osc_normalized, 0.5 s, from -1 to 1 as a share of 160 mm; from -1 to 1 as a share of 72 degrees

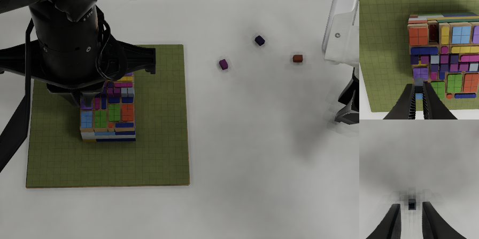R 277 -230 40, 9 24 -97, 95 -31 1, 17. L 283 86 77, -3 0 -100, 0 -100 0, 6. Camera -22 14 680, 41 -6 -91, -4 -100 4

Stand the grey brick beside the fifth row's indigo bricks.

[0.000, 0.000, -0.001, 0.000, 0.000, 0.000, 0.68, 0.004, -0.001, 0.002, 0.000, 0.000, -0.003, 0.96]
